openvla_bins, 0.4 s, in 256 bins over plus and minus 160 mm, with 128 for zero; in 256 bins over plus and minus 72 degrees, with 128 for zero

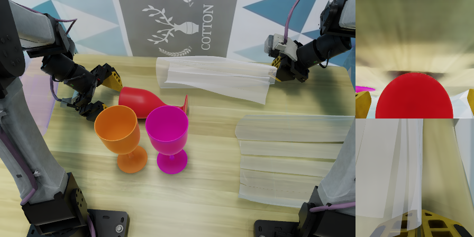R 267 -129 703, -54 26 80, 21 -88 43, 2. L -169 -45 676, 65 46 60, 4 -81 58, 94. Camera 568, -4 -55 -83

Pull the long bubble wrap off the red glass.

128 128 128 128 128 128 0 128 128 128 128 127 128 255
